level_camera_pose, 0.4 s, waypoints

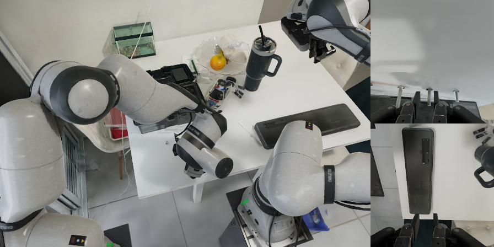R 429 551 635, 32 94 10, -29 0 96, 25. L -19 907 521, -39 66 64, -86 0 -51, 24. Camera 934, 0 83 56, 100 0 0
R607638409532594510471500596025 L495727380461566564414500449024

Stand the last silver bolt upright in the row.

L496703376461565565414499449025
